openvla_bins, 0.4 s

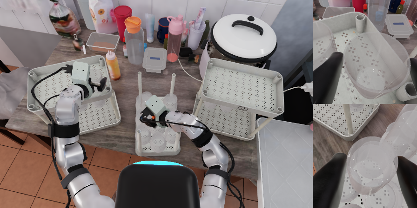R -35 39 802, -62 -14 77, 64 -66 40, 50. L -225 -97 736, 15 -51 84, 98 17 -7, 68. Camera 907, 2 -51 -86

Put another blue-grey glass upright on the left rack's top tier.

128 124 122 130 129 129 115 127 129 121 128 128 128 219
